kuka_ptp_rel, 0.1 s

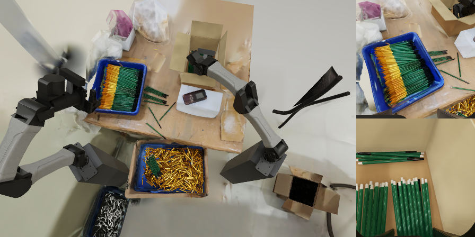R joints -12 157 147 -57 37 47, 498 -173 19, 62 -28 -73, -31 -95 9, 62. L joints 25 55 70 -56 4 3, 212 354 265, 63 -40 -66, -54 -84 0, 74. Camera -164 3 1000, 36 -1 -93, -2 -100 1

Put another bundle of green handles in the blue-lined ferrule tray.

R: PTP_REL {A1 0.16, A2 0.81, A3 1.99, A4 -1.50, A5 1.06, A6 -0.38}
R: GRIP(64.6)
L: GRIP(73.8)
